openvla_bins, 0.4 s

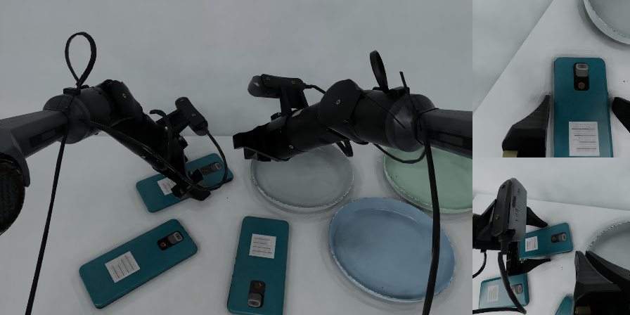R 27 -11 653, -50 20 84, 86 -1 51, 6. L -80 32 708, 44 47 76, 48 59 -64, 89. Camera 524, 0 -72 -69

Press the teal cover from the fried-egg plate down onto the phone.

128 128 128 128 128 128 15 127 119 120 128 128 128 229
